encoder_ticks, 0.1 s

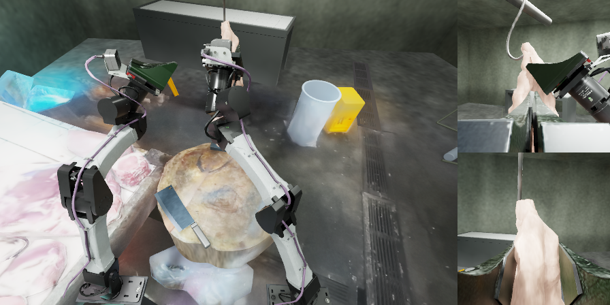R joints 42 129 150 33 34 -40, 474 -41 609, 74 -10 67, -15 -99 2, 46. L joints -8 115 111 73 38 -60, 440 118 567, 19 -65 74, -96 -26 2, 0. Camera -126 -62 825, 69 1 -73, 5 -100 2
2522,3516,3750,2429,2440,1596,46,1953,3355,3309,2879,2481,1370,0

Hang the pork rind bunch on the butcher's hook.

2520,3547,3775,2433,2432,1608,10,1953,3355,3309,2879,2481,1370,0
